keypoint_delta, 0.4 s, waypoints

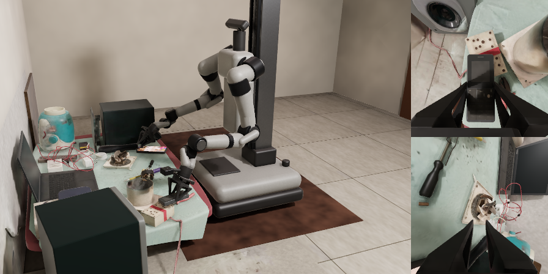R -360 779 2012, -60 60 -52, -58 -78 -23, 23. L -129 788 1443, -40 86 -31, -59 2 81, 50. Base. Camera 873, 0 34 94, 100 0 0

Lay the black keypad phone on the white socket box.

R502492497524515503520531505 L457504482524499467478502535 B500500500
